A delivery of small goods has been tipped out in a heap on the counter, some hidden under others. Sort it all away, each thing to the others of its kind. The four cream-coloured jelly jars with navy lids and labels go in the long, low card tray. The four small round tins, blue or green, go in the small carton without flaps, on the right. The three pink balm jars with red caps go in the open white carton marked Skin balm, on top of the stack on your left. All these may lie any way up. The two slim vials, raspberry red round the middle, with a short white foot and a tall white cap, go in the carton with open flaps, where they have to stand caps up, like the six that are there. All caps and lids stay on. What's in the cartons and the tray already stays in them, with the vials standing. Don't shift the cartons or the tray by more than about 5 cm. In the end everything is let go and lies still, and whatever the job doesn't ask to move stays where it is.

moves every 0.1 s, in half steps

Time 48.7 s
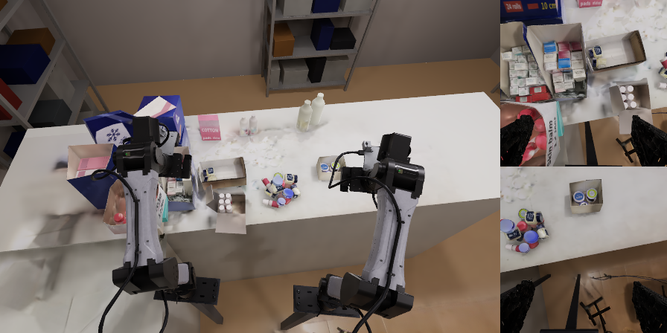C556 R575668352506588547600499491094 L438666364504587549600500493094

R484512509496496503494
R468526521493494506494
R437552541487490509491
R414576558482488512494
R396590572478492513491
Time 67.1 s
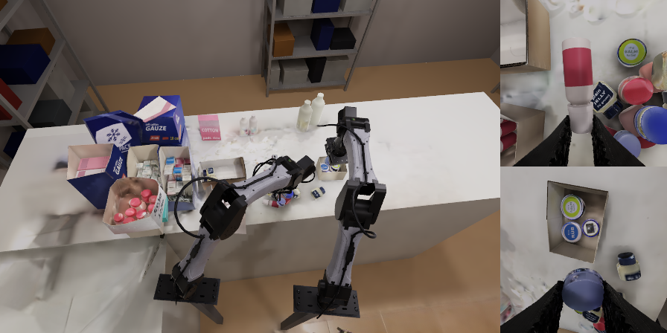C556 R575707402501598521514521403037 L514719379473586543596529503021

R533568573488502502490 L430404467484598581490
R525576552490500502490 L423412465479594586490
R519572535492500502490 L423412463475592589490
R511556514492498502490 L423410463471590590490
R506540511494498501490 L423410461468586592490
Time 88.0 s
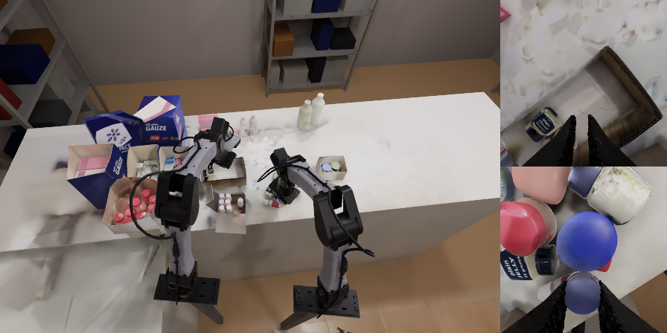C556 R525730372495600506575508434029 L475717406515593534584507446016

R569374539517478492490 L599494453498600521508
R613406554511480485490 L601508447494606522512
R651442561504484479490 L601518445492608520508
R667474566499480474490 L599528447491610518512
R665502568494476471490 L599540443489612518508
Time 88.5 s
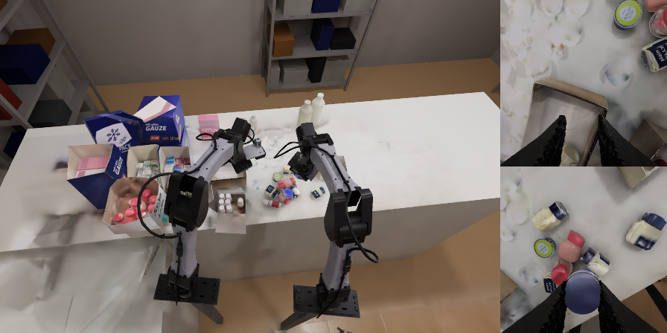C556 R545713389498598519580513442029 L493716398521594525535517408034

R659522568492470471490 L596542440491612516512
R657522570492468471490 L598540439491614514508
R649520568492466471490 L592538440492608512512
R642522565492468471490 L585536444492600510508
R612522540489472476490 L563534448489580508512
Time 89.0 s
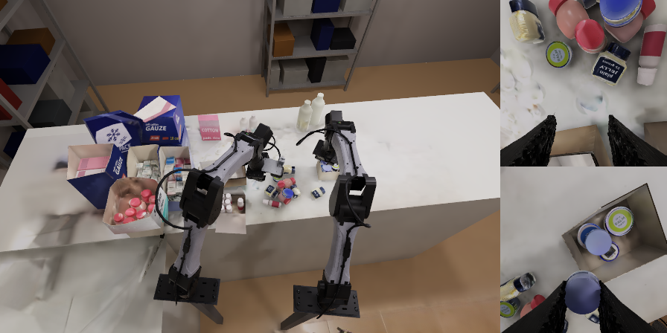C556 R572718408508597521589502454029 L509720391523596513474519405053

R588522519488476480490 L548530455489564504508
R555516497487482484490 L530524465486542503500
R534508487489488488490 L519522472486526503500
R525504485492494491490 L513520475486516501500
R523502485492498491490 L513520475486512501500
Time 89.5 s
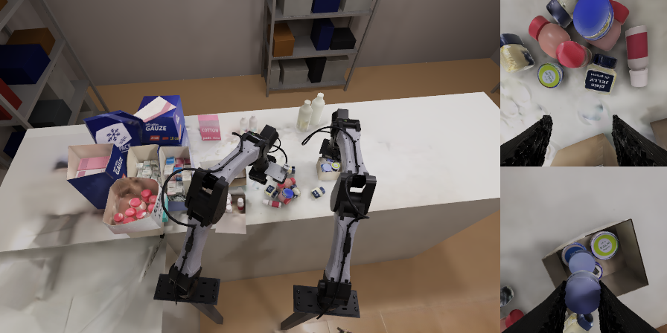C556 R578720410511597519593497462029 L512721389523597509456519412058

R523504485493500493490 L513520475486510501500
R523502485493500493490 L513520475486510501500
R520504488495502495490 L512518477488508500500
R517504492 L507512484492504500500
R509504496 L502504491
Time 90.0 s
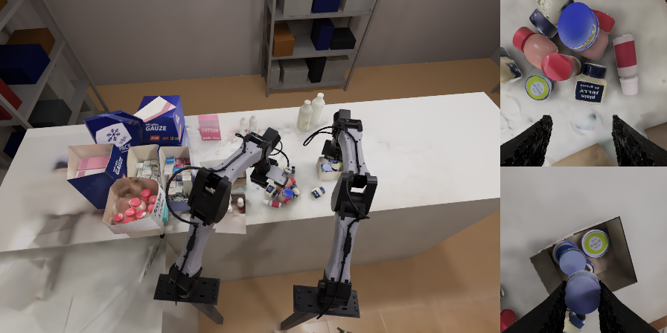C556 R581720409514598517592494462029 L514724386523597502452513413058

R504504497
R500504498
R498504498
R498504498
R498504498
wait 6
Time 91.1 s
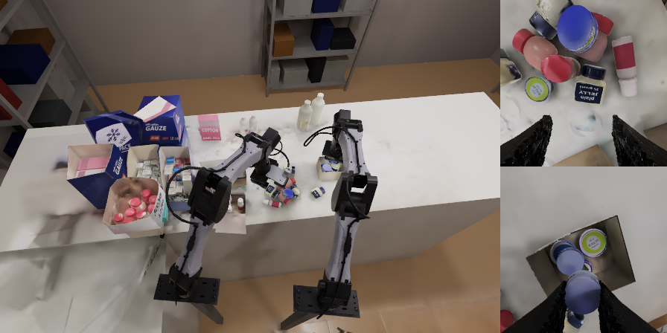C556 R581720408514598516592493462029 L514724386523597502452513413058

hold
hold
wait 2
R502500498501500504490 L500502498498500500500
R505504495499500506490 L499504494498498500500
R505522495495500507490 L500524492493498504500
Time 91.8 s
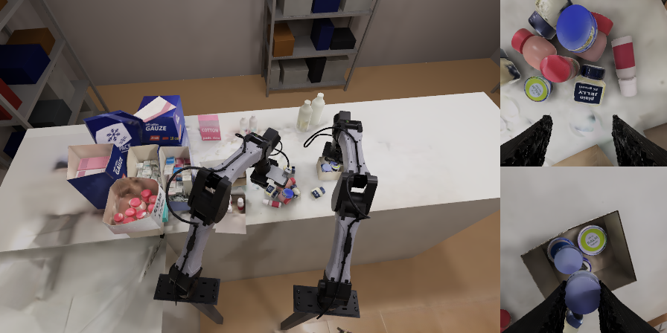C556 R582721407514598515592493462029 L514724385523597501452513413058

R502538500493500507490 L502544491489498506500
R498546500493500506490 L507568494486500509500
R494548501491498506490 L509592492482500512500
R495542503493498506490 L511586494484500509500
R495534507497498507490 L514560499489500506500
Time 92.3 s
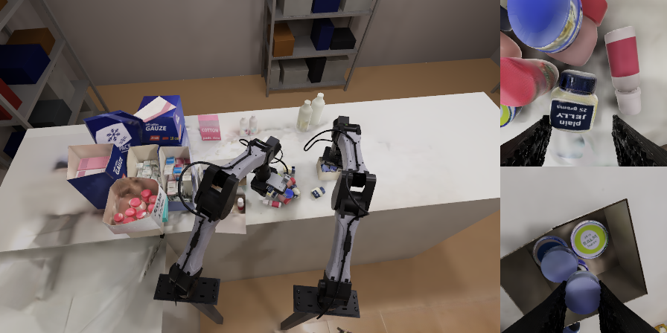C556 R582729406513599508592491462029 L513737383517598492451501413058

R496520509 L515524505
R496508511 L516506509
R496504511503498504514 L512502508502498498480
R496504511503498504508 L511504506502498498480
R496504511503498504506 L511504504500498500489
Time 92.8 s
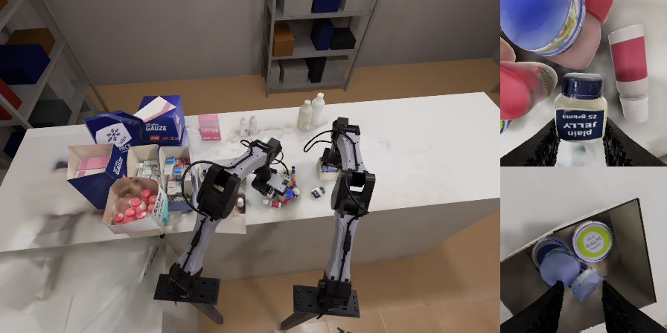C556 R582731406512599507592491462038 L514739383516598491451500413040

R496502511 L511504504
R496500511 L509504504
R498498511 L504506501
R500494508 L500506500
R499474506508500500500 L500486500502500498461
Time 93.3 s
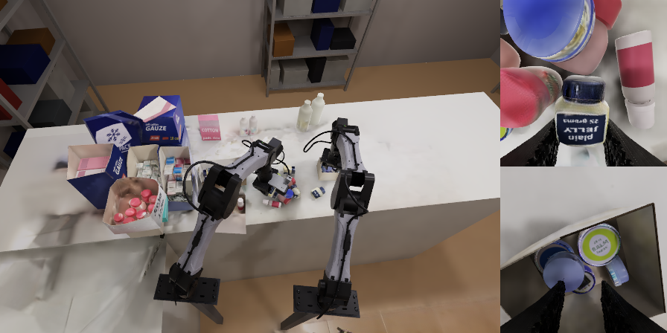C556 R582732407511599507592493463037 L515739384517598491452500412039

R501454504510500500500 L500468500505500495461
R501416504512486500500 L500430500513500491463
R500378502512470500500 L500394500520500486463
R494348489515452501500 L484360499520492486463
R482346463508438500500 L467336499518484488490
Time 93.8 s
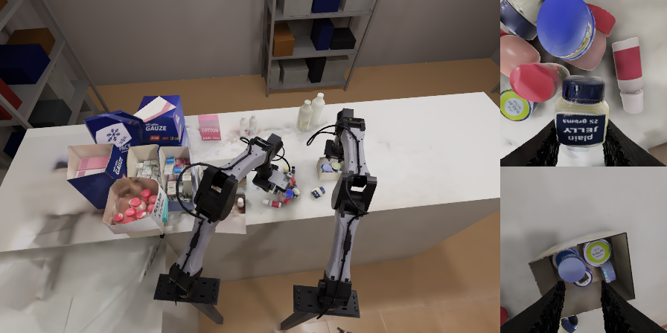C556 R582719410509598517597495476037 L515730384520598497453507412038

R465394428495432503500 L421346492513470491490
R452420416489432504500 L381364488507458496490
R442456408491430506506 L342400504504444497490
R435490403491428506506 L326430515502436500490
R422512408497416507507 L335478542502434500490
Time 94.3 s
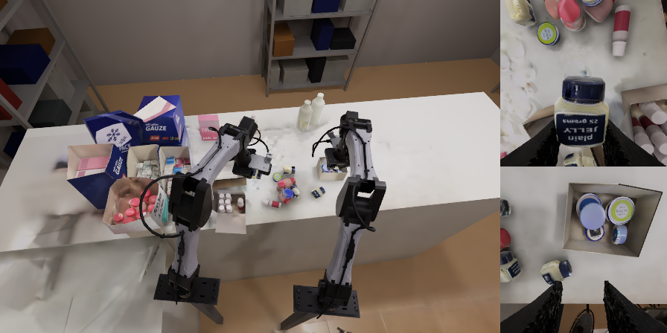C556 R575713393499600507599500516042 L494710388524597509481513403038

R404516432509404506500 L351510559502436500490
R384512452518394509505 L376528574506442501490
R374506464520388510500 L395536587510448500490
R372500475523388512505 L424540577509460502490
R375500477521388514500 L442542565507470503490
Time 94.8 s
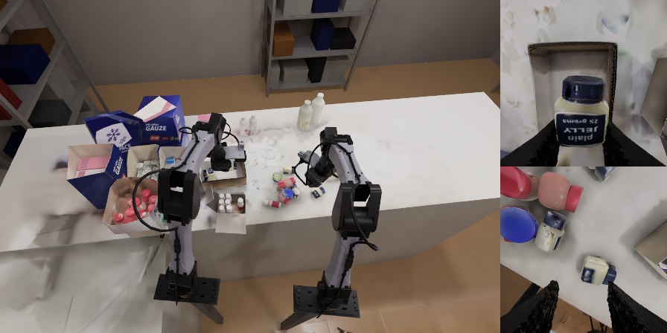C556 R555721383489599505570504572049 L473717399520597513515510402038

R381498479519396514506 L464518546509482502490
R388494480517402515500 L477494535513490502490
R411488482515422511505 L483482528515494503490
R431490481510438510500 L485484526513494503490
R458490482506462507500 L482484522511494504490
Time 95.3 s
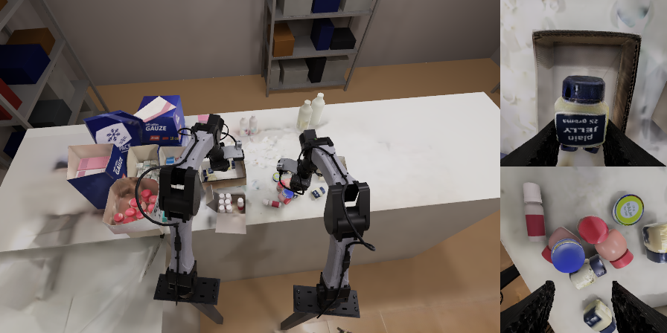C556 R538722381481598505525500597056 L471720402520597514519511402038

R474490485503478505500 L484484520511496504490
R483492485501488506500 L485486517509496502490
R483490485501492506500 L486488513509498502490
R485492485501494504500 L491488508506498501490
R487492486 L497490505
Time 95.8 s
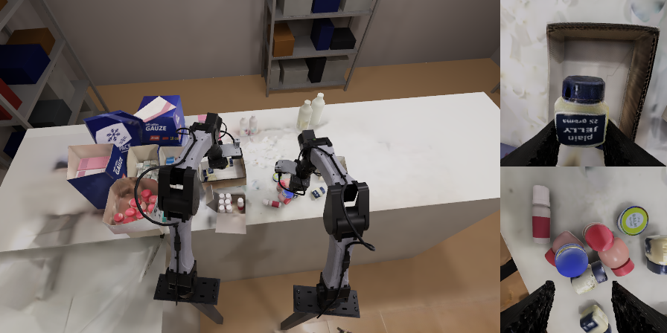C556 R536722381479598504518500598056 L469720404518597518521514403038

R489492488 L502490500
R494488493 L502490498
R499488496 L502490498
R502492500 L502492498
L502492498
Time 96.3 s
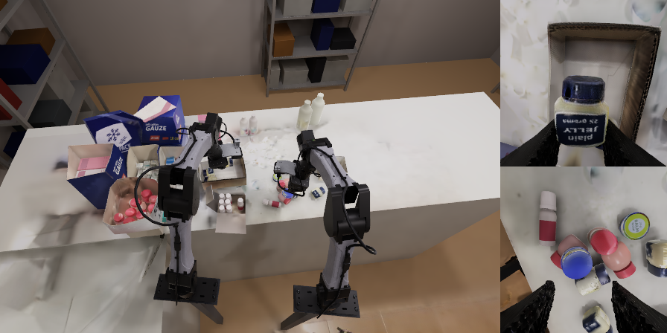C556 R535721380478598505517499598056 L469720404518597519521515403038

L502492498
L502492498
L502496498
hold
L502502498
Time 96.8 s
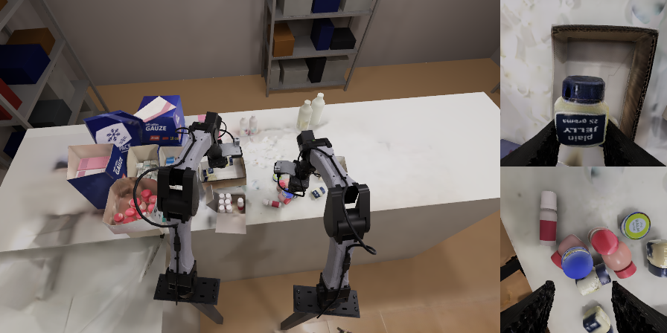C556 R535721379478598504517499598056 L469718405518596520521516404038

L502504498
L502504498
L502504498
L502504498
L502504498
L502504498
L502504498
L500504498
L500504498
R497520496492500500500 L500524500494500501490
R493540495485498499500 L500544502488500502490
R490560492479498498500 L500566500484500503490
R490578490475496497500 L498586500478500504490
R488570490477496497500 L498602500476500505490
R486554493481496498500 L498604502476500505490
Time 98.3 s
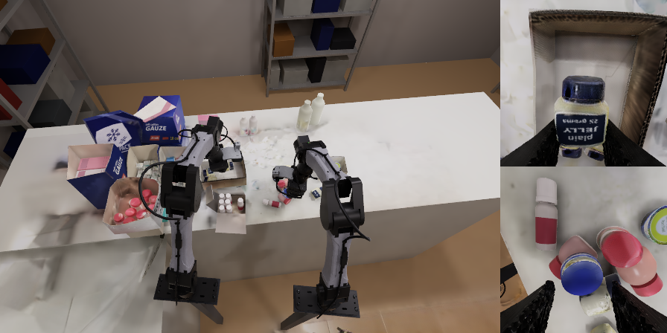C556 R535731378480598494517509598056 L469727404517598512521508403038

R489530496489496498500 L499584504480500504490
R492518500494498499500 L500568508486500503490
R496516499494498499500 L500546508490500502490
R496514499494498499500 L500532508494500501490
R496514499494498499477 L499528506494500501514
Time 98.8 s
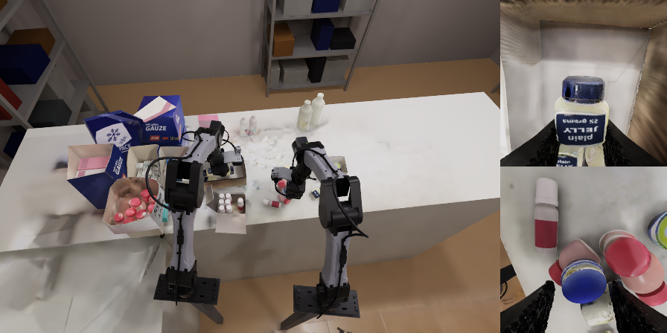C556 R534732378480598493516511598051 L469734404516598507521504402038

R496514499494500499477 L499528504494500501508
R496510499494500499487 L499528504494500501507
R496506499496498499493 L499528504494500501500
R497504496496498499493 L498526500494500501500
R496504493496500499493 L499520496
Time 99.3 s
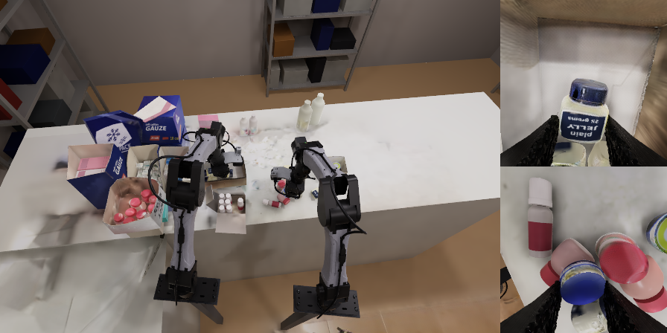C556 R534733379480598492516512598041 L469737405516599505521502402046

R498502490 L500508498
R498488492500500500460 L500480500504500501500
R498472492506500501490 L500458500510500500500
R508444498510498498490 L498414500518496496500
R517416503515496495490 L500370500525490495500
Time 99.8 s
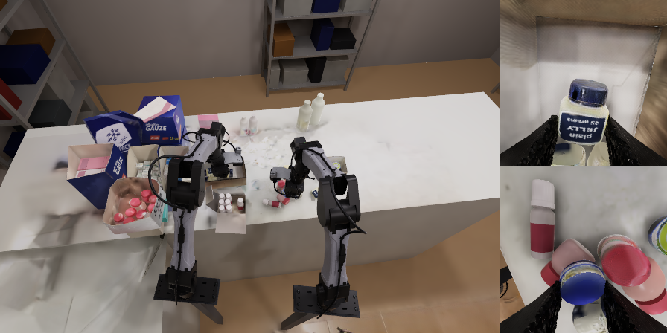C556 R533733378480598491515512598041 L469735405516598507522503402046

R555396532522500487490 L517342494520476490500
R590382563531504481490 L536338485511462485500
R626390587534508475490 L581378465498454480500
R657414590529512470490 L623420444487454476500
R669446588519510463490 L660460424478454472500
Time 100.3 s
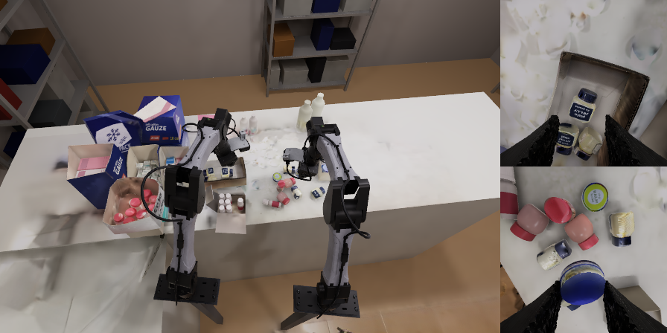C556 R549715393489599510520493598041 L480716405520597516543506410046

R666476584510508461490 L671476428478450470500
R654504573505504462490 L667490437478444470500
R643514563503502463490 L660506445476440470500
R608520537502498469490 L648524456474440471500
R577526517501496473490 L638546464472442473500
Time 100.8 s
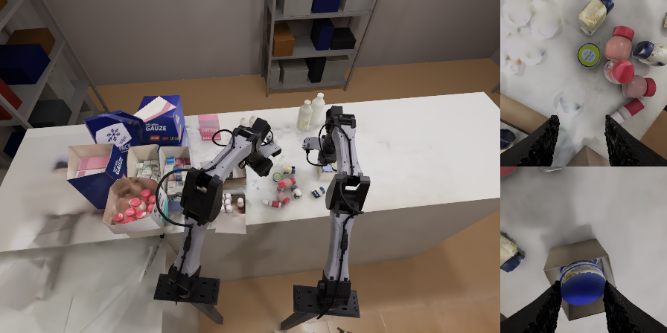C556 R571718408506599513521486597041 L512717393530595510566487426045

R547514503500496482490 L607554474475452479504
R536502507505498485490 L580548484480460482500
R531488514510500488490 L547524492489474486500
R529488512510500490490 L528510496494484489500
R529486510508500490490 L515508495496492493500
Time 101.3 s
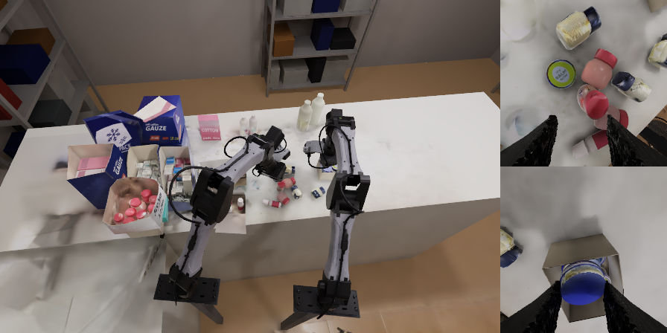C556 R573722407509599510519488598041 L523723391534594509578477442049

R529486510508500490490 L513508493497498495500
R523480512511502492490 L511510492
R518482509509502494490 L510510490
R515480505507502496490 L508510490
R509474504506502499490 L509504492
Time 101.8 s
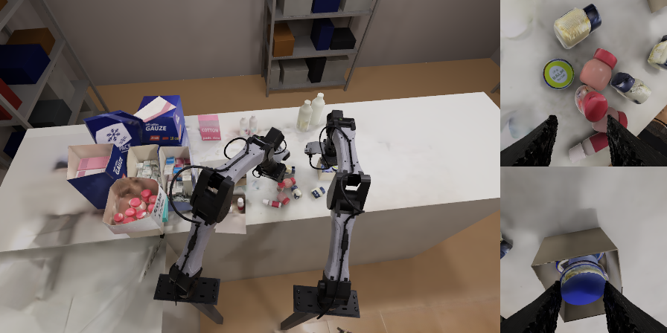C556 R576723408512599512518486597041 L524725390536593507578475443049

R504474501 L507498496
R498480502 L506496499
R496484503
R496488503
R496492501
